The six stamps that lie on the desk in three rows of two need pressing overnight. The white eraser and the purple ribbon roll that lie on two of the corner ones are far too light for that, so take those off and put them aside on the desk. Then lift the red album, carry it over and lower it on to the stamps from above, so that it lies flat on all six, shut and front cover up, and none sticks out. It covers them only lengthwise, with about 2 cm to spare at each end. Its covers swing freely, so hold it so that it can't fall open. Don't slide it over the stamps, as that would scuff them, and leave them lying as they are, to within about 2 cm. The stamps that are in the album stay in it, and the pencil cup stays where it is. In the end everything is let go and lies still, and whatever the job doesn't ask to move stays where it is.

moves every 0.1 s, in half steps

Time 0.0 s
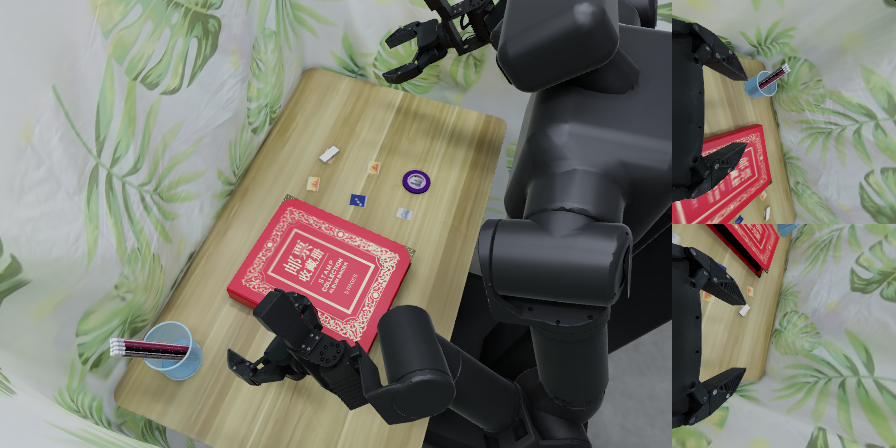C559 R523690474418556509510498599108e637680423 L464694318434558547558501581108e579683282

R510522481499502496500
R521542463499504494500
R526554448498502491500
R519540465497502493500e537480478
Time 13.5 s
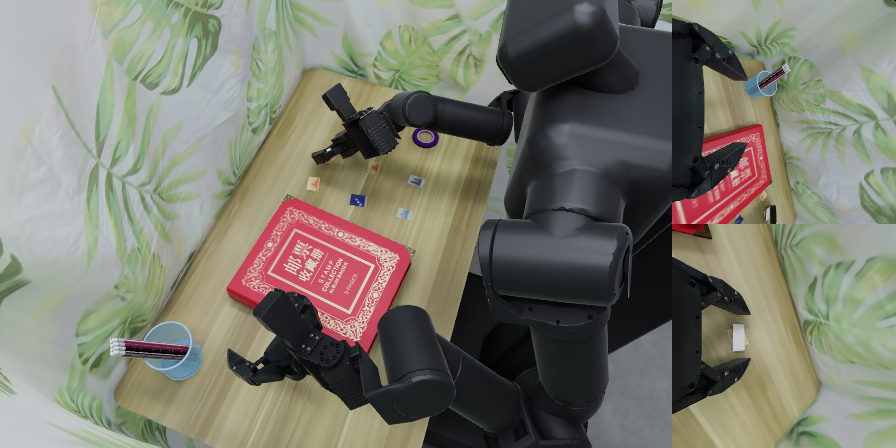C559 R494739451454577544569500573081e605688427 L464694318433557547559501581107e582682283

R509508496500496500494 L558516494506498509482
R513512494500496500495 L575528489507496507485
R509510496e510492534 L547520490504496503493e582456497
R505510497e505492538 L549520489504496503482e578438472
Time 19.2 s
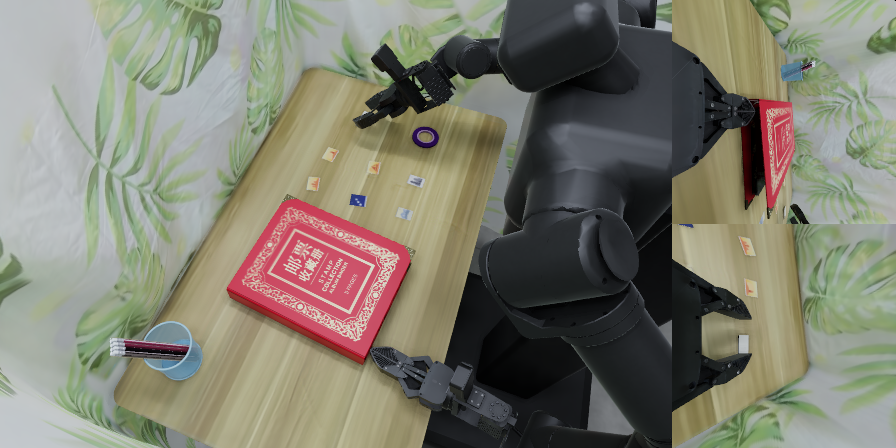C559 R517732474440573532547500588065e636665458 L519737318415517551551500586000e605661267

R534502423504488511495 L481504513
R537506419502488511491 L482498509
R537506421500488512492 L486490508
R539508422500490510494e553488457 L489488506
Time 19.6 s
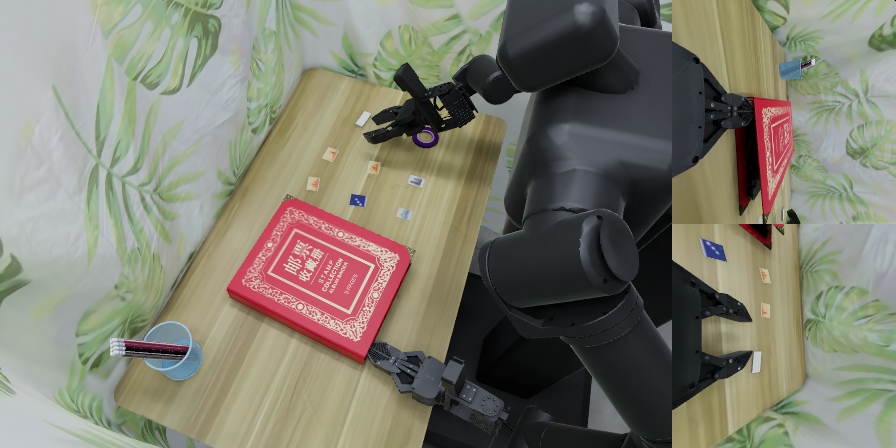C559 R522731460430566529539501592056e646661453 L516736321416517551552500586000e604661267

R527510450501494504500e532496467 L494494501
R526508448499494506492 L496488499502500502500
R525500442504492513492 L498482500503500505500
R537508421502490511494 L496476499503500507500
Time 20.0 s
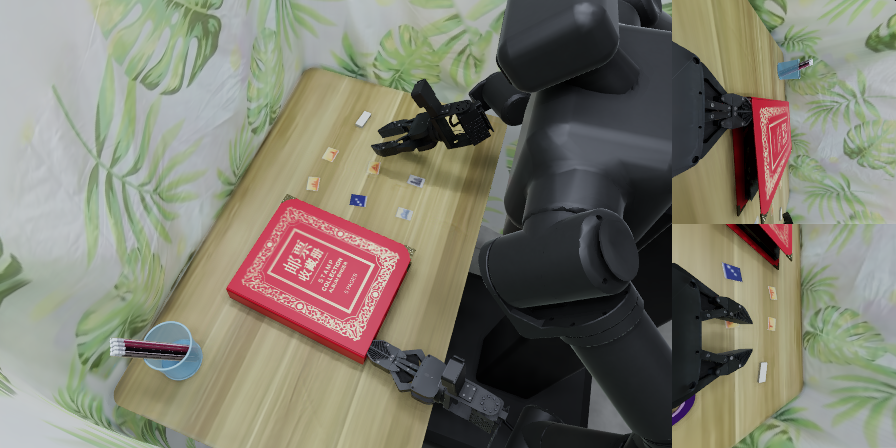C559 R526731449424559527534501594048e652660447 L516735321415515551552500586000e604661266

R528512448499494504500 L496482499e494496489
R525508452499492504492 L497480504e496494489
R525500442504490511493 L501472508503500505500
R536508425502490511495e529490463 L502470511505500507500
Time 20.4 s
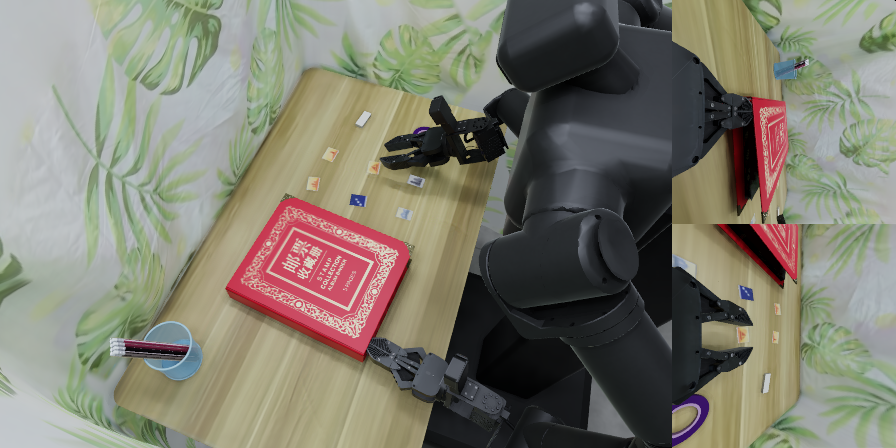C559 R531730438418552524528501596042e656658444 L516731321415513551552501586000e604660265

R527512450499494504500 L499478506505500505500
R527508454499494506492 L501478506
R525500442504492511492 L504472509503500505500
R538510426502490509494 L508470512503500507500
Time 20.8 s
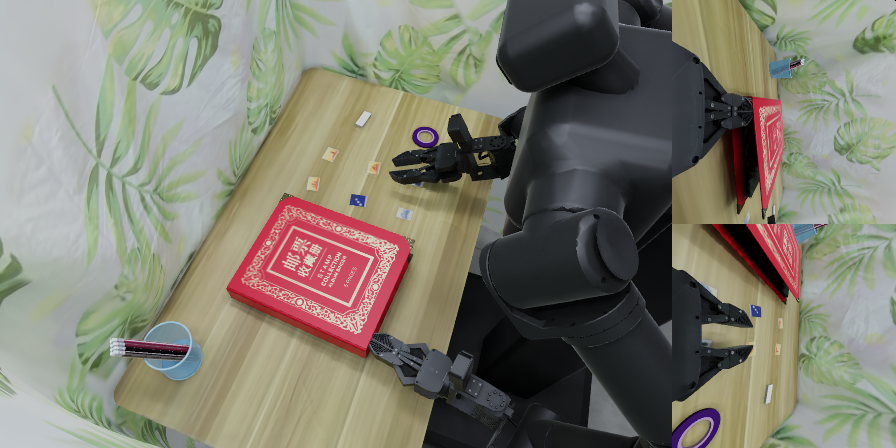C559 R535730427413546520523500597035e660657439 L517728323415510552552500585000e605659265

R525508454499494506500 L503480507
R523508453499492506492 L501478506
R523500441502486513492 L502470511503500505500
R531508432502486511494 L504468511
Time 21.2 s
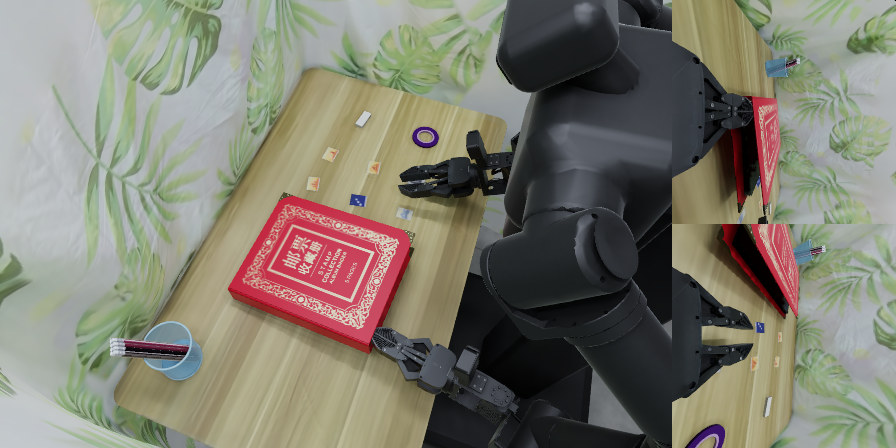C559 R539730417409539514515501599028e661657436 L518724324415508552552500585000e607657265

R533510433500482510490e506502477 L504468511503498505500
R531506428497478514492 L504466513
R529508444498482510494 L502470511e502488490
R525508442500480510490 L499480506e494494489
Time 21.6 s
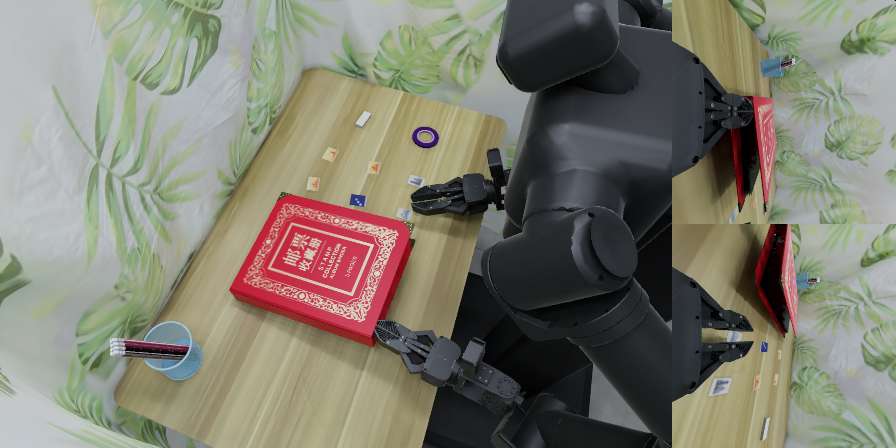C559 R545731404405530500501502600018e661658433 L519719326414507551551501586000e608655265

R522502435499478514492 L499490504
R523508443498482512494 L499492504
R521506441500480512493 L500492502
R522504433499476514494 L500492502
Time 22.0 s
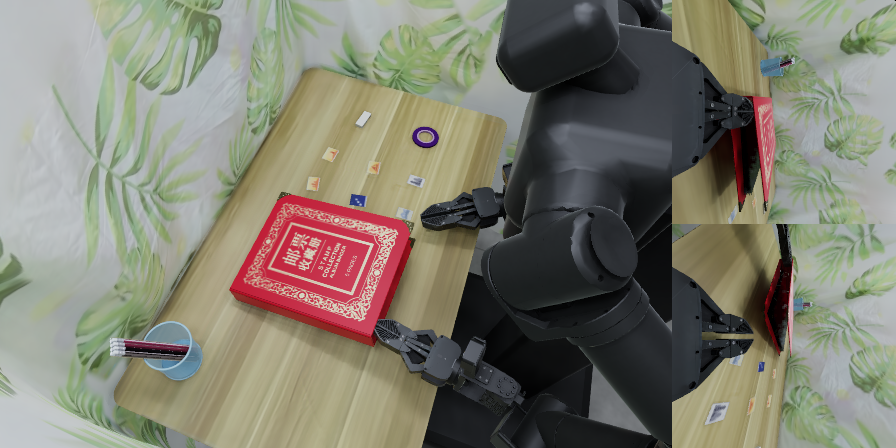C559 R550731391403520485485502599008e659661432 L519719326414507551551500586000e608654264

R521504443498482512500 L500494502
R507506442498484512493 L500496502
R498504433498482512495
R493502438500482512500
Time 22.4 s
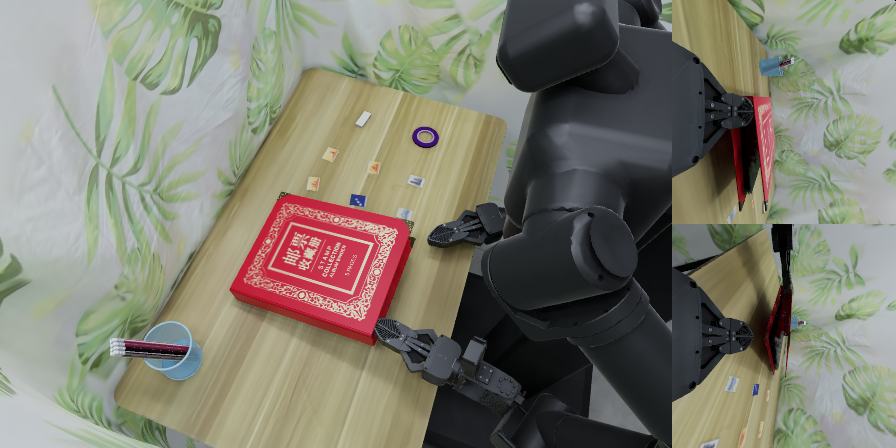C559 R552732379405512472472501596000e654667429 L519718327414506551551500586000e608654264

R487502449498488510500
R481502460499492506500 Le491504494
R480500466497494506500 Le491504494
R485500473497494504500
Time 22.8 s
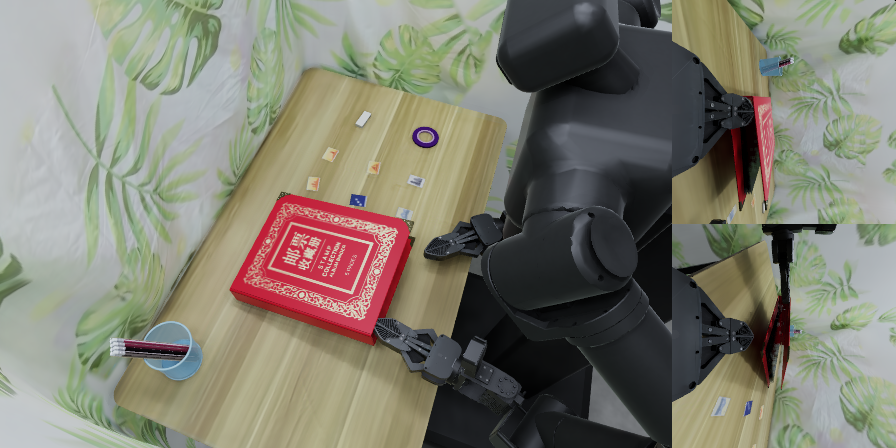C559 R549732371406507467467501594000e650671426 L519718327414506551551500586000e607654263

R488500477499494504500
R491500482e493508482
R493500484e495508481
R494500487498498502500
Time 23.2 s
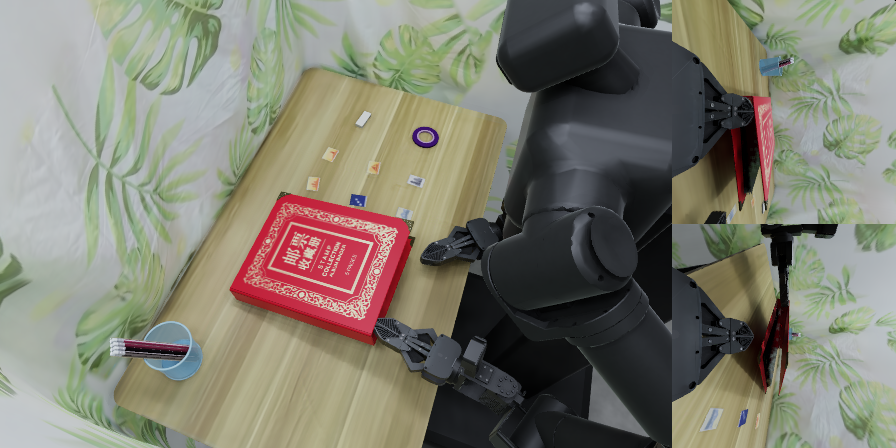C559 R547732368407505464464500593000e649673424 L519718327414506551551500586000e607654263

R496502487
R492500486
R492500486500498502500
R496500489
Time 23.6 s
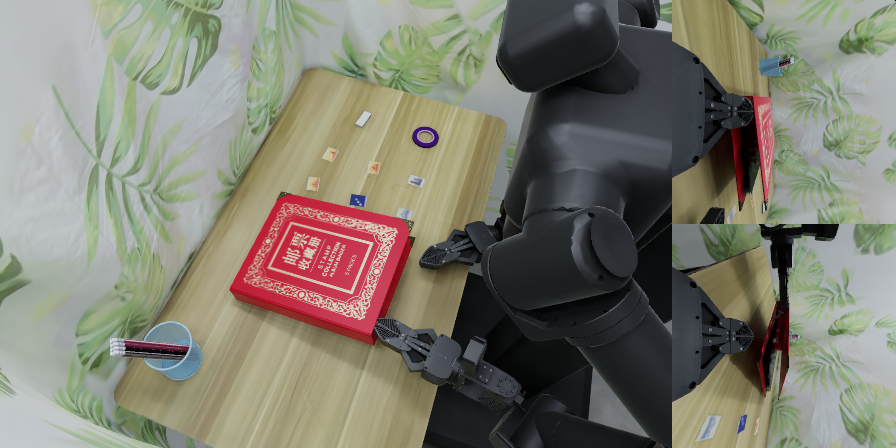C559 R546732367407504463463500593000e647674423 L519718327414506551551500586000e607654263

R497500495
R501498496
R501498496
R501498496
R501498496
R501498496
hold
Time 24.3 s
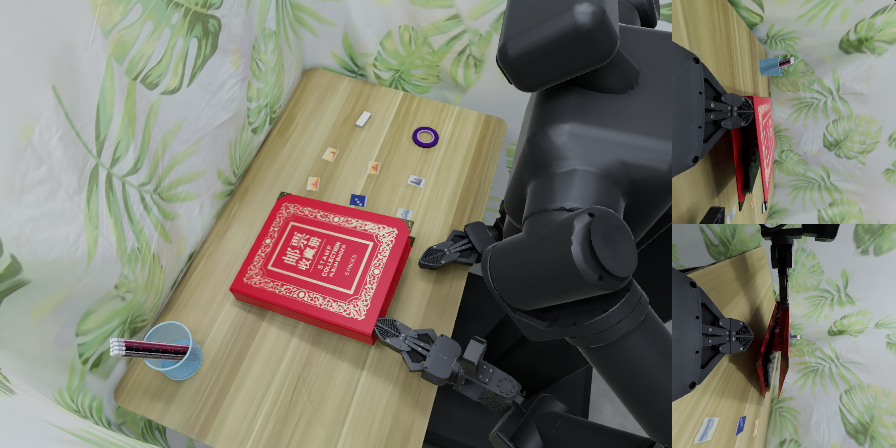C559 R546732366407504463463500593000e647674423 L519718327414506551551500586000e607654263

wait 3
R482502489
R463502479
R455500480
R458498486
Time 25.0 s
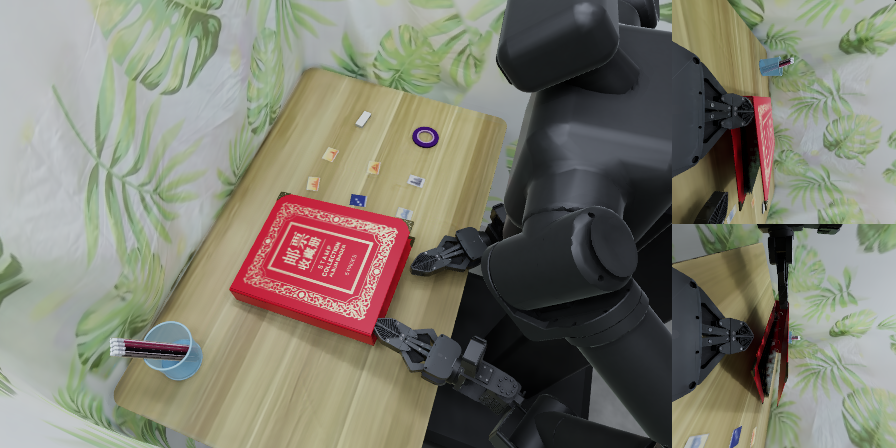C559 R540733362407504463463500593000e645676420 L519718327414506551551500586000e607654263

R459500488
R459500488
R467494492
R477490494
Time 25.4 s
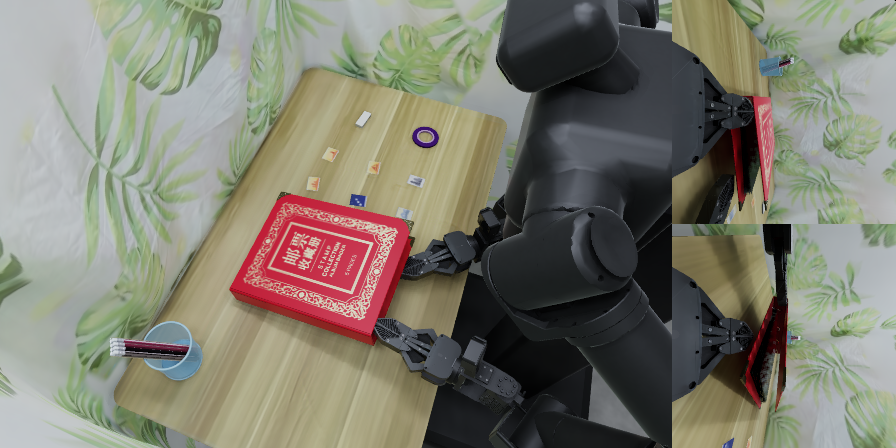C559 R534732360407504463463500593000e642678418 L519718327414506551551500586000e607655263

R488492498e491504515 L507512495500502502500
R496496501e490504519 L514524490499504504500
L532518483495506507500
R496494501 L543512477490506508500
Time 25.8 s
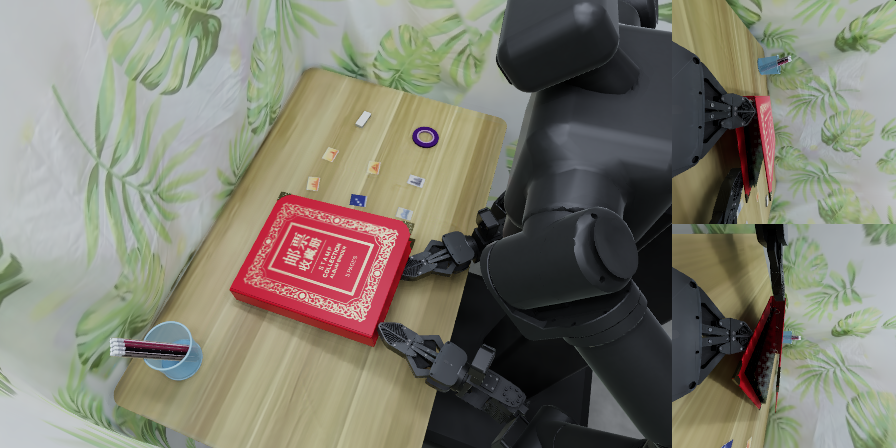C559 R533732360407505463463501593000e641679420 L523720325416502554554505584000e606657264

R496494501 L537510474491504504500
R495492503 L521508484486508512514
R495494503 L516504493480514521507
R498496502 L503504492477514524508
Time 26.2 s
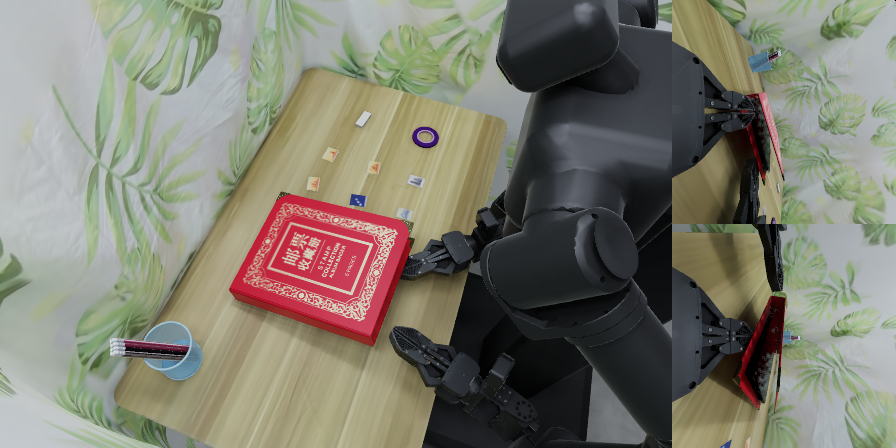C559 R533732360407504463463500593000e641679420 L529720323421499562560520577006e606658265

Re492504513 L499504492475514524500
Re492504513 L499502494475514524508
L499500494477514524507e484506489
L497500493477514524510e479504484
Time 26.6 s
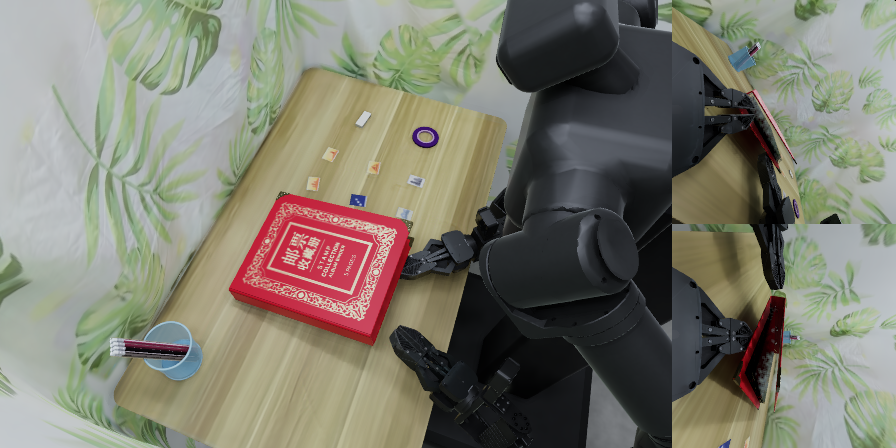C559 R533731360407504463463500593000e640679422 L530719323430496571563543565014e605660266

L498500498477518526507
L496498497477516526510
L492500497477514526507
L494498497477516526512e484490477
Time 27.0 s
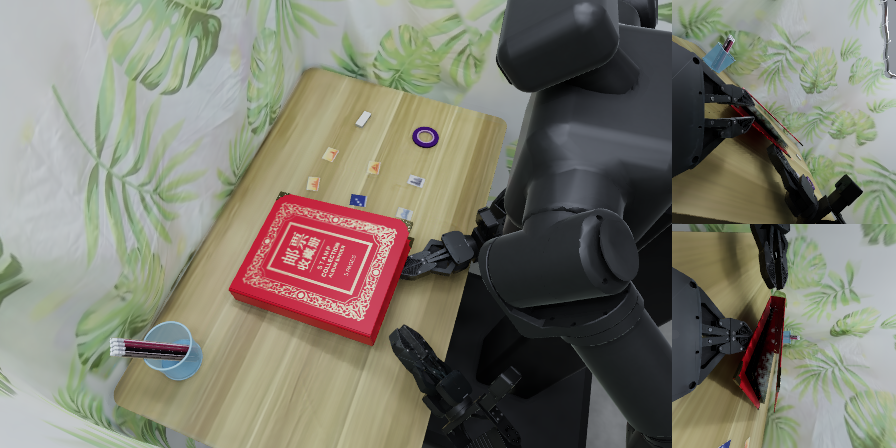C559 R533731360407504463463501593000e640679422 L530719324440497580560564547024e602660264

L494498499477516526509e481486470
L497500504477518526515
L497502504477516524511
Re492502511 L489502502477516526516
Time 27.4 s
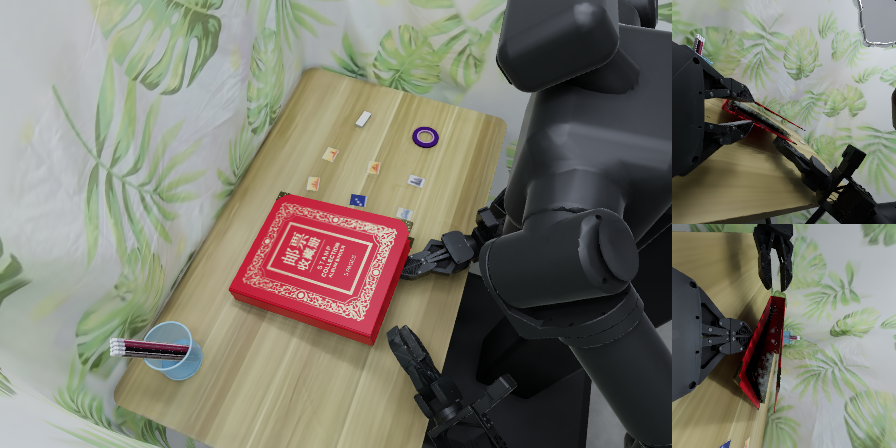C559 R533731360407504463463501593000e640679422 L530719325452500588552581528040e600658260

Re492502511 L489502502477516526512
L487502504477516526517
L489500504477516526512
L491502502477516526516e489484480
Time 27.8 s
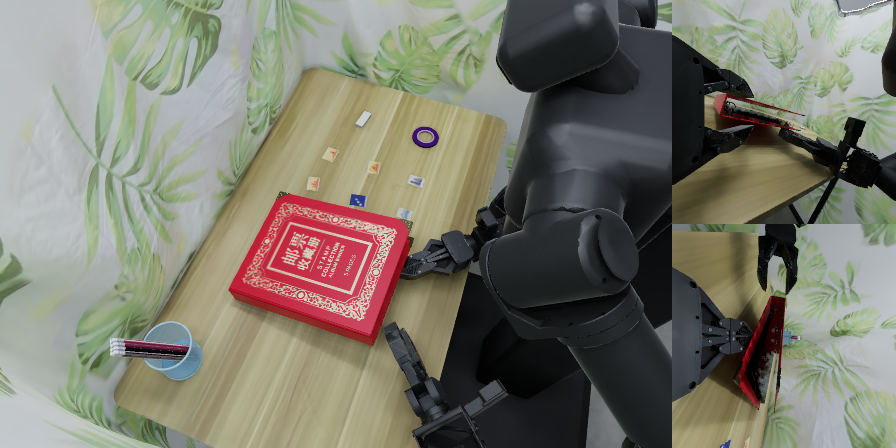C559 R533732360407504463463500593000e639679423 L529720326463507593537592508057e598657258

L491502502477518526511e488484477
L493502505477518526516
L489502504479516527512
L494500501487510516508
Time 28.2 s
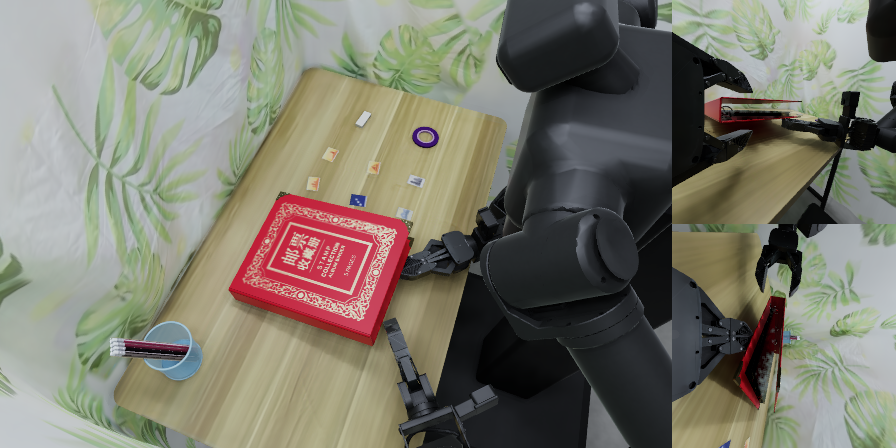C559 R533731360407504463463500593000e639679423 L528720327473516595520597490074e596655255

L496498499495502505500
hold
L498502498
L496502497
L496502497
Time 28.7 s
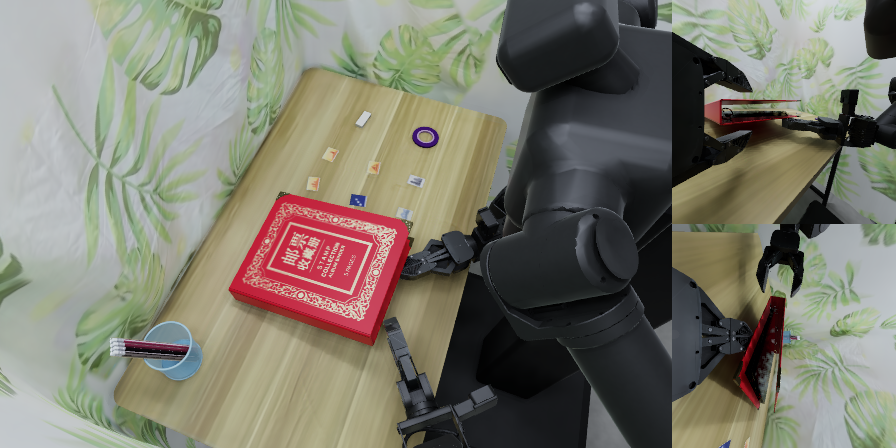C559 R533731360407504463463500593000e639679423 L528720327473517595519597488075e596655255

hold
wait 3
L472506511
L445512522
L458506519
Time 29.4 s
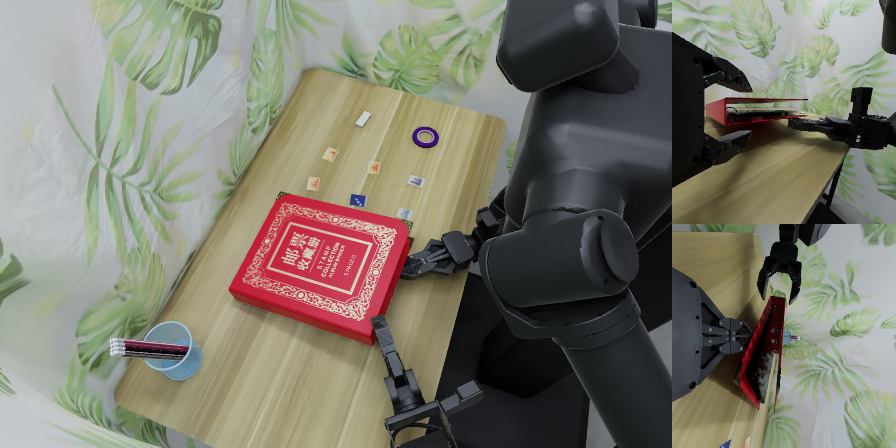C559 R533731360407504463463500593000e639679423 L521722329472517595519597488075e592658255

L458506519
L447510525
L458504519
L460506519
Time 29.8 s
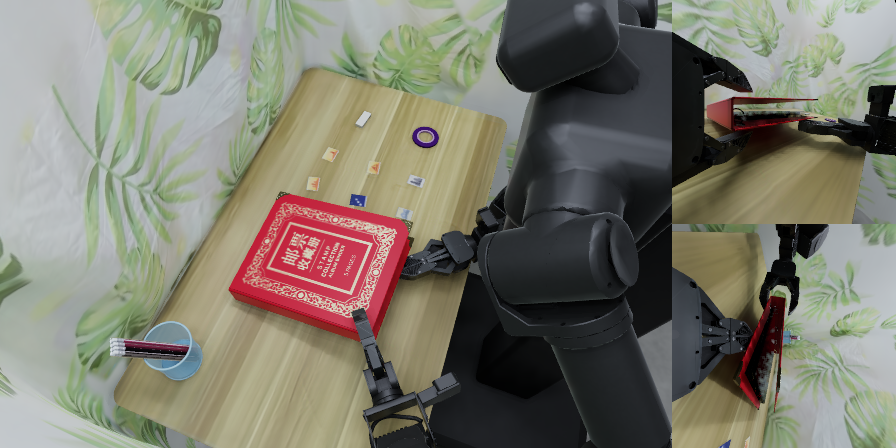C559 R533731360407504463463500593000e639679423 L512723333472517595519597488075e586663256

L447512525
L458504519e460516499
L458504519e457514500
L447512523
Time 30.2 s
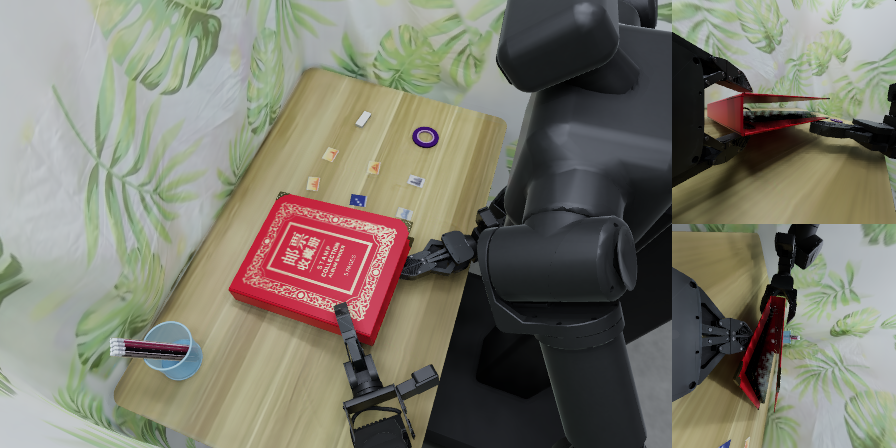C559 R533731360407504463463500593000e639679423 L503725337472517595520597488075e578667257

L458504519
L484500507500502500460
L502502502500502498460
L502500500500500500460
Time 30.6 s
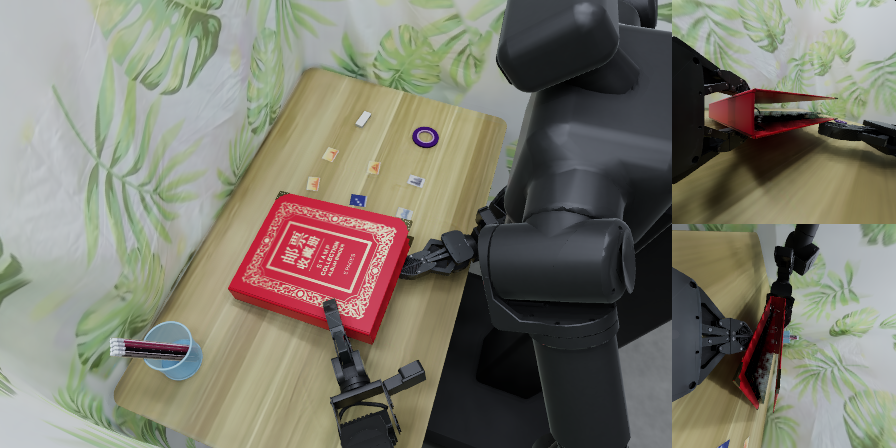C559 R532731360407503463463500593000e639679423 L499726338473517595520597488053e574669258

R502504500 L502500502500500500460
R502506500 L502500502500500500460
R502504500 L502500502500502500460
R500504500
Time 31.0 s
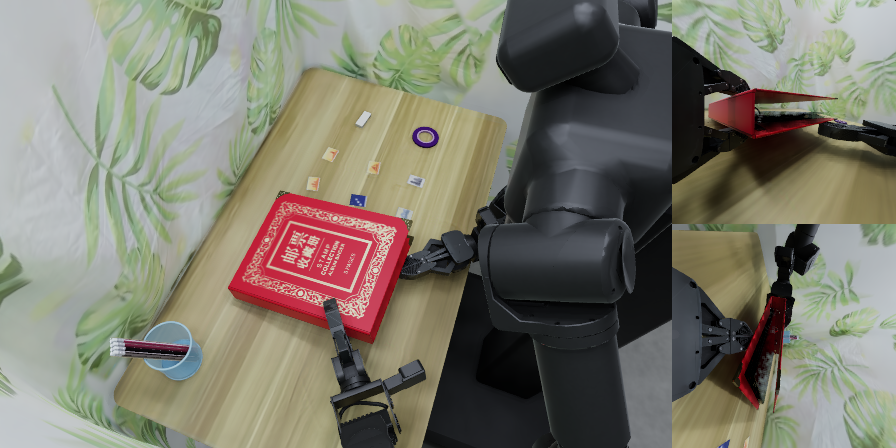C559 R532731360407503463463500593000e639679424 L499726338473517595520597488053e574669258

hold
R526506511 L507486497502500509490
R553512520 L511472496507500520490
R567512533 L512468502504500521490
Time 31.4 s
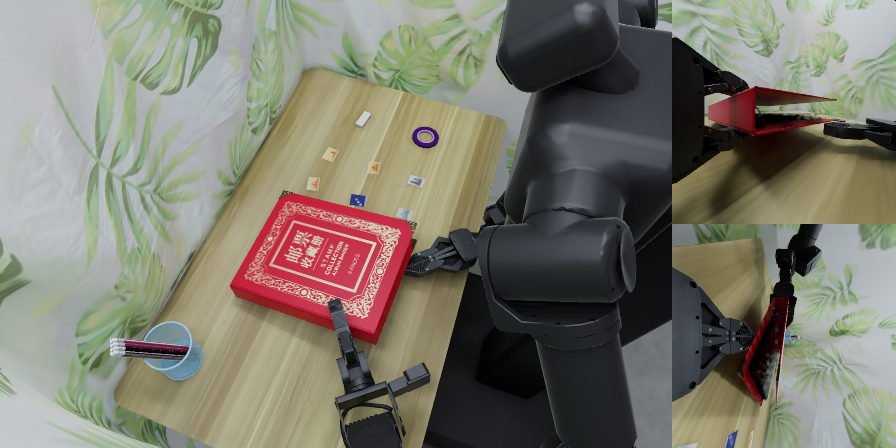C559 R539733363407504463463500593000e641678425 L502724338473514595512599489052e577668258

R564506538 L508464512504498521490
R552504536 L504464513505498519490
R550504538 L509468520501500514490
R553502546 L509466528501500514490
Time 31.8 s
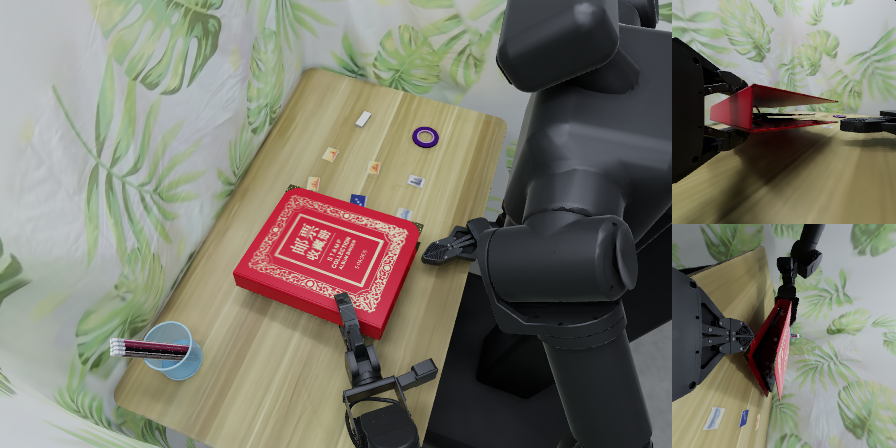C559 R549733371407503463463501593000e644674430 L504721341471513595501599486052e582667259

R558506551 L510462532503500517490
R539506530 L504470523504500511490
R535504531503508496500 L508476536505500505490
R543498544501516496500 L512482555506498503490
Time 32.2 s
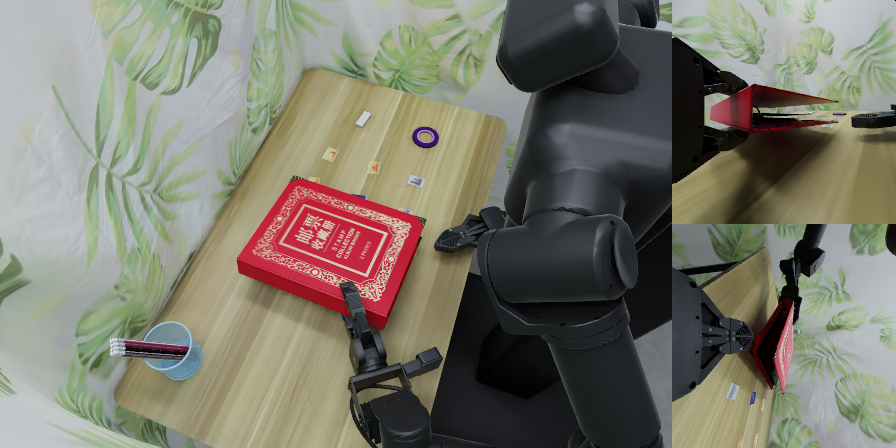C559 R557733379406504467467500594000e648671433 L506720346470514595496599484052e586667261

R555500553501518492500 L520480569508498501490
R537504533501510494500 L512480545508500501490e509504508
R537500533501512496500 L510480545508500503490e505502507
R542496550503518494500 L512482555506498503490
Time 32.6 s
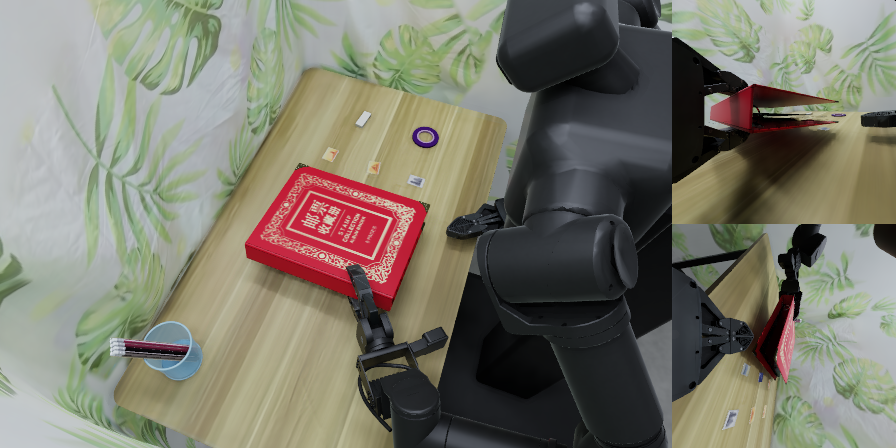C559 R565733388403507478478500598000e652667434 L510720356470514594496599485052e589669264

R553500554502520490500 L522480569508500501490
R535500533501512494500 L512478545508500501490
R515500509 L509480548508498503490
L513482563506498503490
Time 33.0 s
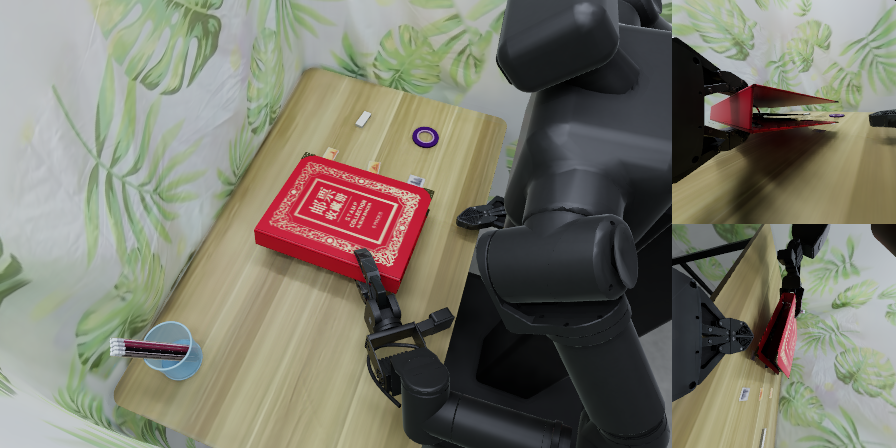C559 R570733394402511485485500599000e656664434 L514721365469514594496599484052e592671269

L520478571508500501490e505508517
L516476570508500503490e500508512
L519480573508498503490
L522478571508500501490
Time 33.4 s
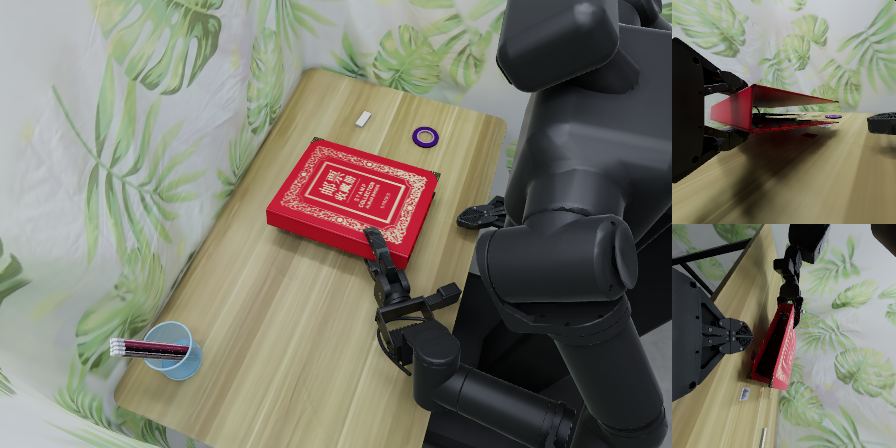C559 R570733394402511485485500599000e656663434 L519722378469514594496599484052e594673273

L518476570508498501490e497512516
L514478570508498503490e492510511
L520478567508500501490
L512480543508500501490
